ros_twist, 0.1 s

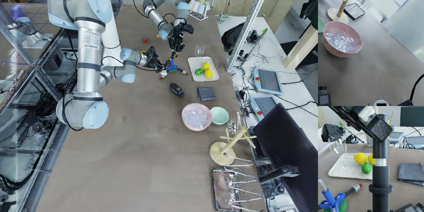R 424 -259 226, 75 34 -57, 34 -93 -11, 27. L 492 -245 322, -12 -78 -61, -74 -33 58, 23. Camera 439 -1150 1009, -3 58 -82, 100 6 0

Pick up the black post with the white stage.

right_twist: {linear: {x: -0.002, y: 0.000, z: -0.004}, angular: {x: 0.00, y: 0.00, z: 0.00}}
right_gripper: {position: 0.000}
left_twist: {linear: {x: 0.000, y: 0.000, z: 0.000}, angular: {x: 0.00, y: 0.00, z: 0.00}}
left_gripper: {position: 0.040}
